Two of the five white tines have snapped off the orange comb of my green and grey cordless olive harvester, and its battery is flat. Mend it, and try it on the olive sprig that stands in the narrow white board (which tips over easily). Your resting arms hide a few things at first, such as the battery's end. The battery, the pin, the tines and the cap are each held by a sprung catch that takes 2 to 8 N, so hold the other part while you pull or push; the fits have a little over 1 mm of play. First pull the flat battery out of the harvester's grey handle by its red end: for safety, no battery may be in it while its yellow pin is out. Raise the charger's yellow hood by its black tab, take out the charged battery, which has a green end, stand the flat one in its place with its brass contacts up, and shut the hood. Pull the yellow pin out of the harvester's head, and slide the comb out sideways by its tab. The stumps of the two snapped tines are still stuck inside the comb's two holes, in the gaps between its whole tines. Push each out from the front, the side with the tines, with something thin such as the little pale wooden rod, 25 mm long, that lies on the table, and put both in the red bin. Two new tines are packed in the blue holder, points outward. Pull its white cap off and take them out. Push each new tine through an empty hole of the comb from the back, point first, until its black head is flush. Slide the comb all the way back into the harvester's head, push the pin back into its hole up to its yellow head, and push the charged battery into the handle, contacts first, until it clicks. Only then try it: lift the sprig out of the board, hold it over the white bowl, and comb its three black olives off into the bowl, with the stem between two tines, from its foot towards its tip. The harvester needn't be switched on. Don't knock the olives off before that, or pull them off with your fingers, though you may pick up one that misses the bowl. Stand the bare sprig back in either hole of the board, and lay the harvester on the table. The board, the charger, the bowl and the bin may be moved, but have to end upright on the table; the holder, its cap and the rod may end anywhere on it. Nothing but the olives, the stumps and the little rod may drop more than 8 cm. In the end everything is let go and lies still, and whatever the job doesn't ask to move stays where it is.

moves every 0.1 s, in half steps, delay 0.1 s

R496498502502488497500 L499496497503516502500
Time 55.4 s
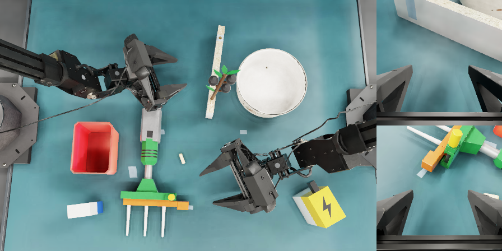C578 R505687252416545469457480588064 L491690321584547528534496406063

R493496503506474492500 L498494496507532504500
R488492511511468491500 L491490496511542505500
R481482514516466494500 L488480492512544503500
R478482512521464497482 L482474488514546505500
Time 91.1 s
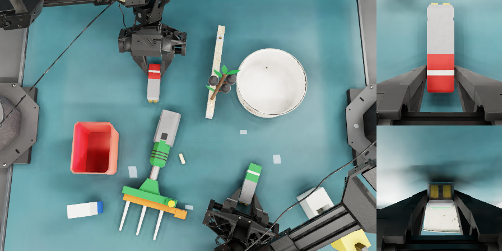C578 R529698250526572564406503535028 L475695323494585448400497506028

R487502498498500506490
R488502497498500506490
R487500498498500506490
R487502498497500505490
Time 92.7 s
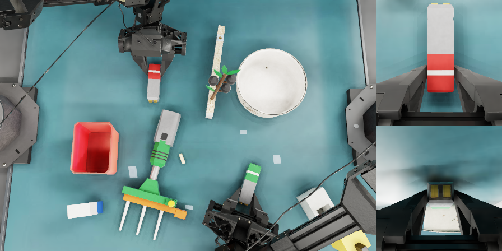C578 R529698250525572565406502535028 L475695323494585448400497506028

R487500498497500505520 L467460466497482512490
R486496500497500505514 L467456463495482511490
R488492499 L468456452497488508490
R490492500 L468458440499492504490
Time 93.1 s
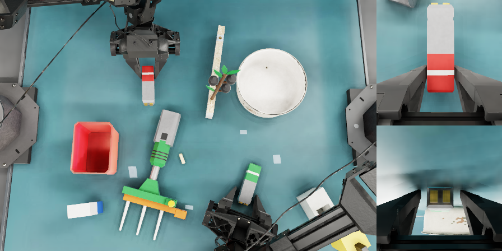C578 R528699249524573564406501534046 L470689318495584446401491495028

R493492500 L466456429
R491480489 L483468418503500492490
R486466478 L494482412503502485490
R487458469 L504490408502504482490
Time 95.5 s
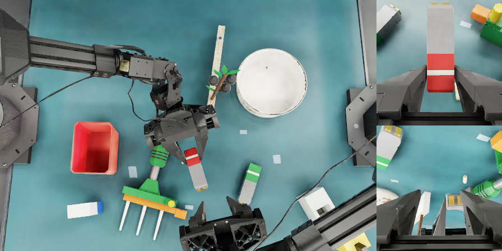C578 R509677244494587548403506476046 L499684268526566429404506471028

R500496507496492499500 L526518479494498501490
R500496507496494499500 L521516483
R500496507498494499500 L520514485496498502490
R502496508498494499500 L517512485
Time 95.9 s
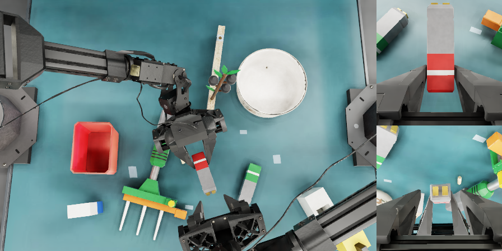C578 R508677245492588546404506472046 L503686266526564428405506470028

R502496508498494499500 L517514485496498502490
R502494508496494499500 L517514485
R503496507 L512512486
R504496505 L507510490
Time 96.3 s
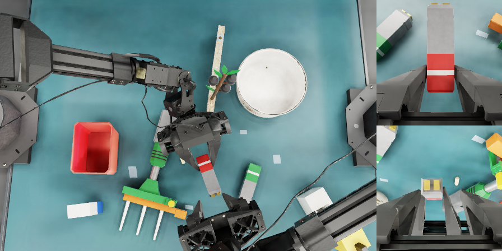C578 R508677245490589544405506468046 L505687265527564428405505469028

R505498503 L504506491
R505496503 L504508491
R505496503 L503506492
L503506492
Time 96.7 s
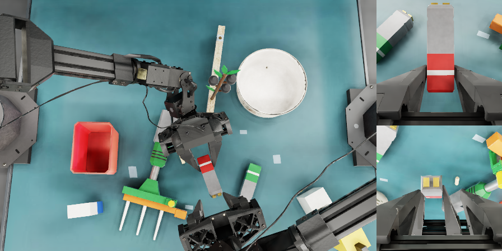C578 R508677245490589544405506468046 L505687264527564428405505469028

L503504492
L502504494
hold
hold
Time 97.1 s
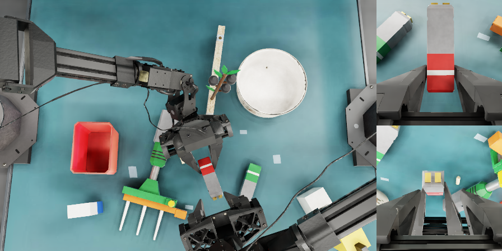C578 R509677246491589544405506468046 L506688263526563427405504469028

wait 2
R497512505
R493522510
R494532515498502499500
R495536514
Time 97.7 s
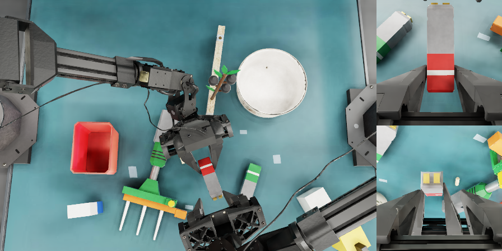C578 R508679247490590543405505468046 L506688263526563427405504469028

R498536513
R500532510
R501528506
R503526507
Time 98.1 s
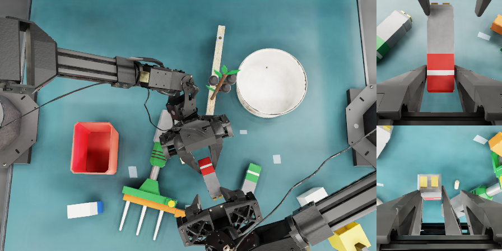C578 R507681248489590542405504468046 L506689263526564427405504469028

R503524507501502496489 L500494500
R503522507501502496489 L500494500
R501520506501502496493 L501494498
R502522508 L502496501
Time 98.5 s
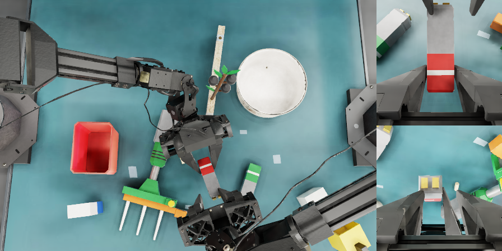C578 R507682248490590542405504468036 L506689264526564428405504470028

R500520507 L502496501
R500518507 L500494500
R500512507501502498479 L499494497
R500510507501502498479 L501494496
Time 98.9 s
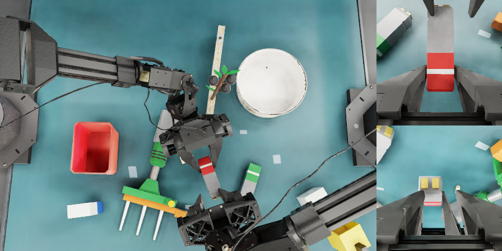C578 R508683248491590542405505468028 L506689264526564428405504469028

R499506509503502499487 L501496496
R500502507 L499496497
R498502506 L499496497
R498500506 L499498497
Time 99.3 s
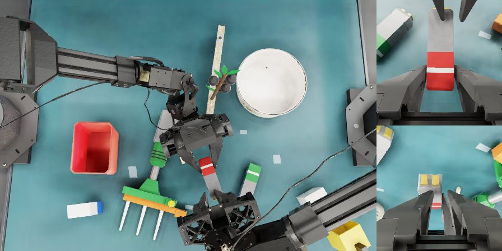C578 R508684248491590542405506468015 L506689264526564427405504469028

hold
R498498503 L497500498498502499521
L499496497498502499521
L499502502500502500515
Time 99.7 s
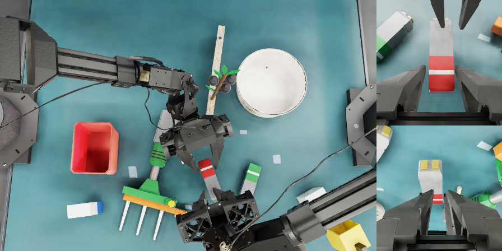C578 R507685251492590543405506470015 L506688263526562426405503469046

R506496485 L500504507
R505496482 L500506510
R504496483 L502504508
R503496488 L500504507
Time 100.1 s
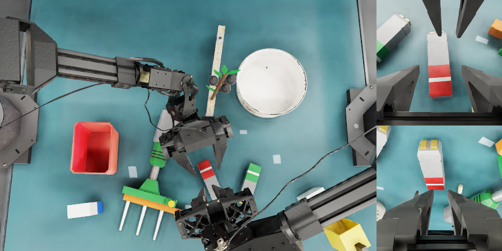C578 R507685250492590543405506469015 L506688262526562426405503470047

R502496494 L501504506
R499496497 L501504506
L495484525
L484470545
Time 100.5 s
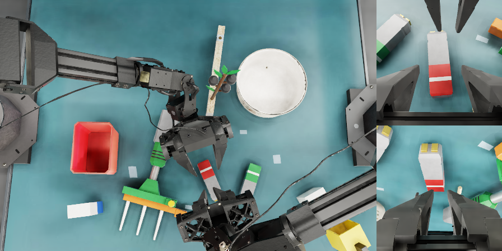C578 R507685249492590543405506469015 L505688263525563426405504470047

R510490500485496494500 L470454538507486490500
R521484502472492488500 L455448520512474482500
R536472507463490487500 L442452490520472475500
R546466514460490488500 L435458471522474474500
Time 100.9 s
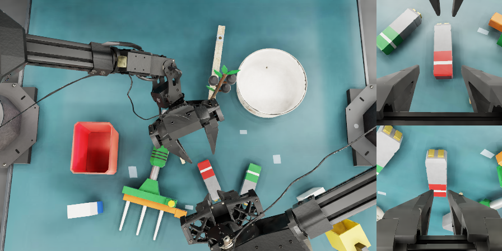C578 R512682248496596528408507462015 L499677269544564437411520458047

R560462507462492489500 L435470456523478477500
R569464501466492489500 L436480452521482480500
R565470500473494489500 L445488460517486485500
R566474499475496488500 L448492460518488488500
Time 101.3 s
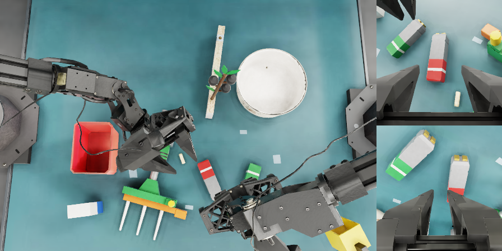C578 R523676247500599511411505456015 L492671262558563449419537454047

R570472499473498487500 L449494458521488487500
R572474498473500487500 L449494454521488487500
R575476500474500485500 L450494456521486490500
R577476501472502484500 L450496459523482494500
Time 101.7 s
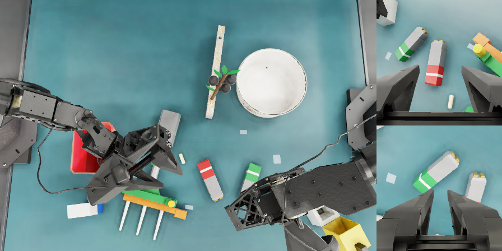C578 R537669246508599493412504453015 L484666254570562464429553454047

R574478502475502483500 L453500463523484494500
R575480500472504484500 L461504469523486498516
R549492499482502488500 L465514481519488508516
R552492499479504488500 L456518480519484515509
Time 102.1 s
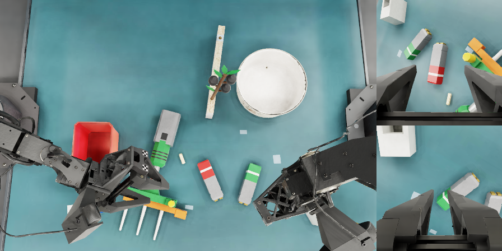C578 R547665246514597481412503452015 L479663250575562476434563458062

R550494498479502488500 L458518476515482517500
R561492493471502485500 L450514459523486520500
R571492485466504482500 L445512453530490523500
R551498489474504485500 L456516461523494520500
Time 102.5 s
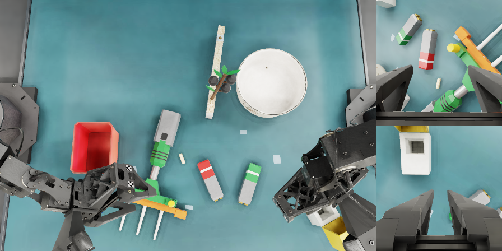C578 R557662244519592466412501452015 L471663245570571491432561459063

R544502481474504485500 L453524459523498523500
R547506476469504482500 L451526458530498527500
R537508481475504483500 L460524463524500521500
R532506478473506482500 L456526458528504523500
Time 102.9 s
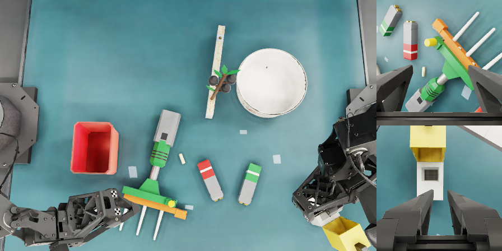C578 R565661241525584452412499452015 L463664237560580502425557466063

R536508471469506479500 L453528456531504528500
R523520480475506483500 L446532454538506533500
R511532491486504488500 L445534453539508531500
R502528497496504492500 L453536466539504531500
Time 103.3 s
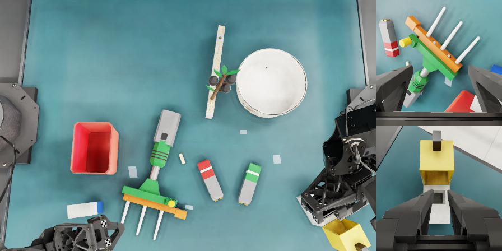C578 R570662237529575441412497453015 L455667231546587516415549478063

R498520499500504493500 L460538473540504530500
R500514500500502493500 L467540485540500530500
R498510499500502493500 L471544493542500531500
R500510500500502493500 L477548506542498531500
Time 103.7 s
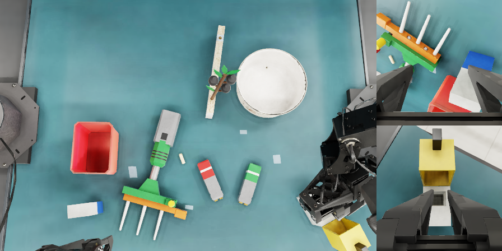C578 R570663237529575441412498453015 L449672227530589535407536488063

R498510499499502494500 L481548511540496530500
R500508500 L482548519540494530500
R500504500 L486548524540494530500
L489548531539492529500
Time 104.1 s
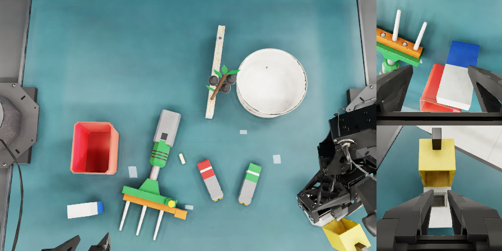C578 R570664237531574441411500454015 L446678229513583554402520492063

L492544533535492526500
L493536532529492522500
L494530527524494518500
L494526523520496513500
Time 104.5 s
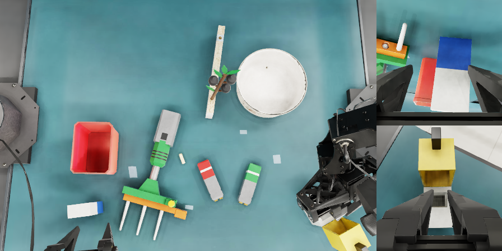C578 R570664237531574440411500454015 L444684233499575566401508490063

L495522521518498512500
L497520519517498511500
L494520520517496511500
L495520521517496511500
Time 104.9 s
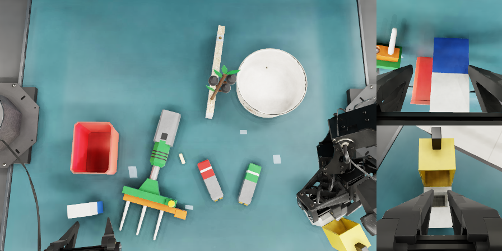C578 R570664237531574440411500454015 L444686235494571571401502489063

L498516518513498509500
L498512513511498505500
L499508509508500503500
L499508509508500503500
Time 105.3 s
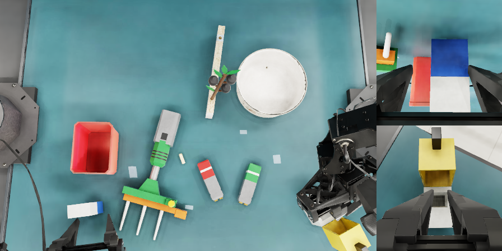C578 R570664237531574440411500454015 L443687236491568573401500487063

L499508509506500502500
L499508509506500502500
L499506509
L500504507
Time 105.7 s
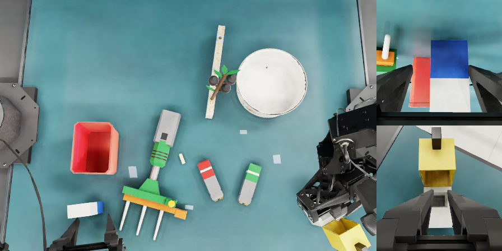C578 R570664237531574440411500454015 L443688237490567574401499487063

L498502506
L498502503
hold
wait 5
R489504502514500507500
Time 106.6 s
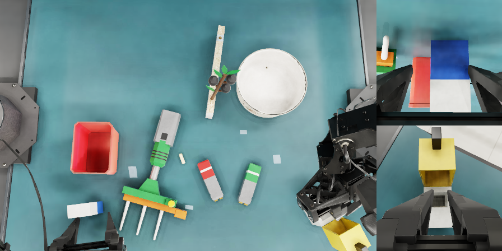C578 R570664237531574440411500454015 L443688237490566574401499488063

R476508503530500513500
R457510500538500519500
R441512499539498521500
R425518500536500522533
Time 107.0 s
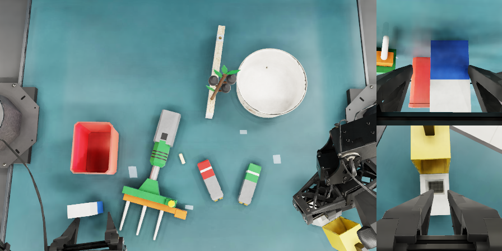C578 R565668239525587456410503456015 L443688237490566574401499488063

R415520501536500522533
R428514500528500516521
R428514500525498517500
R424518502527498518500
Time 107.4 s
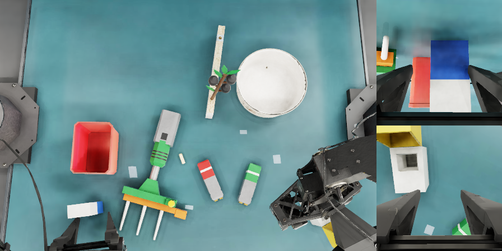C578 R553672240517595474410504457047 L443688237490566574401499488063

R424518502525500517500
R421520502525498517500
R417522502527498518500
R420520501527498518500
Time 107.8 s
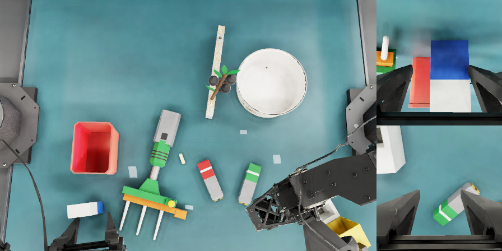C578 R540678243510599490409505459047 L443688237490566574401499488063

R420520501527498518500
R415520501527498521500
R421516500525498520500
R428516500525498520500
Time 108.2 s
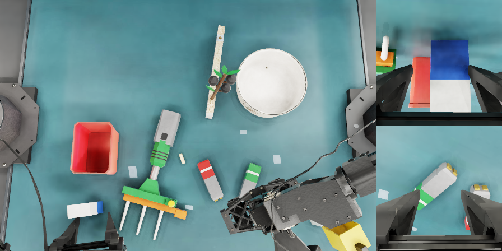C578 R528684245502600507409505460047 L443688237490566574401499488063

R435514497523498520500
R443512495519498518500
R451506494516498516500
R461504493514498515500
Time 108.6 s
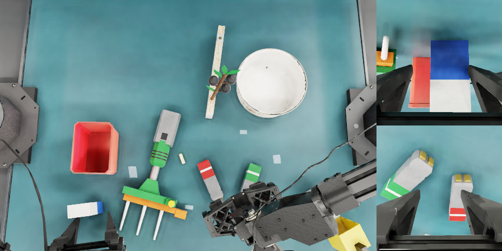C578 R519689246495598521408504461047 L443688237490566574401499488063

R469504496513498513500
R473500494510498514500
R475498495508498513500
R474496492508498513500
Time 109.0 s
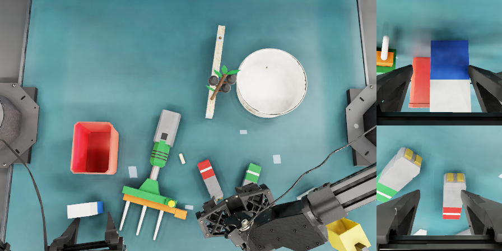C578 R516692248492596528408503462047 L443688237490566574401499488063

R474494492508498513500
R477496492508496513500
R478492490505496511500
R481488489502498508500
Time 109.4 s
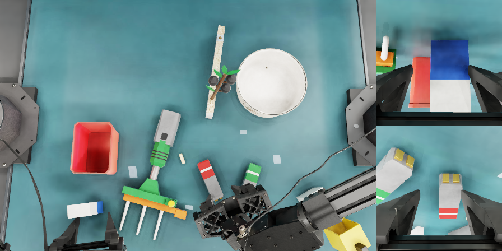C578 R515694248489594533408503462047 L443688237490566574401499488063

R483484489500498507500
R486482488498498506500
R489482488498498506500
R489482488498498506500
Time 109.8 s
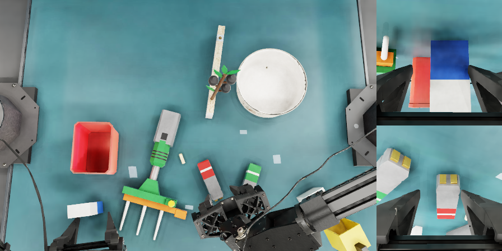C578 R514694248489593534408502462047 L443688237490566574401499488063

R490486491498498506500
R493488493
R495490497
R497492498
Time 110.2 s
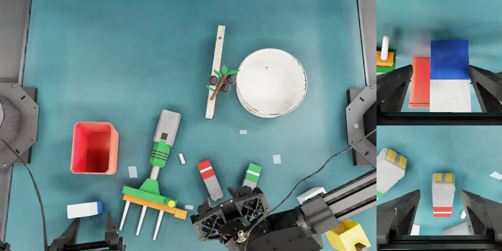C578 R513693247487593534408501461047 L443688237490566574401499488063

R497494498
R498496499
hold
hold
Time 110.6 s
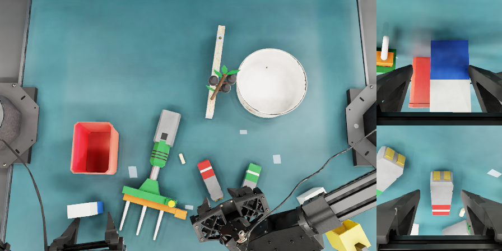C578 R513692247486593533408500461047 L443688237490566574401499488063

hold
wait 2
R495518511
R489536519
R493540522
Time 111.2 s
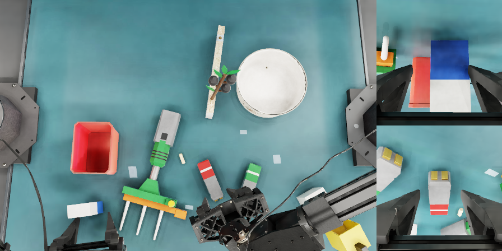C578 R511692246483593532408497460047 L443688237490566574401499488063

R499538526503502495500
R506534523504504493500
R508530520503502495500
R508524517503502495488
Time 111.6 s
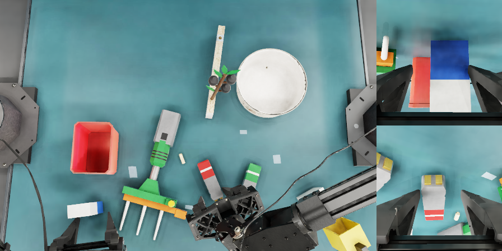C578 R510695247483593532408497460047 L443688237490566574401499488063

R508520517503502495488
R509520518503504495492
R508520517503502495500
R508520517503502495500
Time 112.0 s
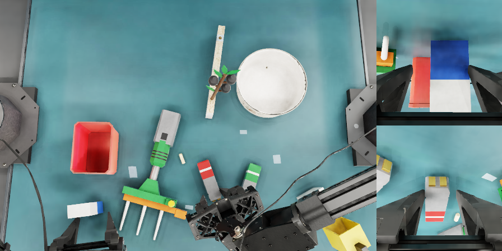C578 R510696248483593532408497460036 L443688237490566574401499488063

R505514513
R504510508
R504506505501502498479
R503504499501500498479
